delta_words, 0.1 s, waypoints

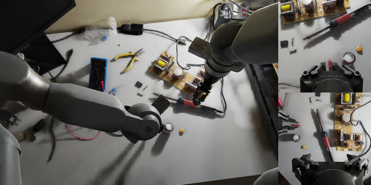R 211 870 313, -2 100 -6, 55 6 83, 101. L 59 981 246, 18 95 25, 71 5 -70, 17. Camera 999, 0 94 34, 100 0 0

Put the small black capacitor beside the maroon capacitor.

R cw 1 open 1 L up 1 tipaway 0 open 1
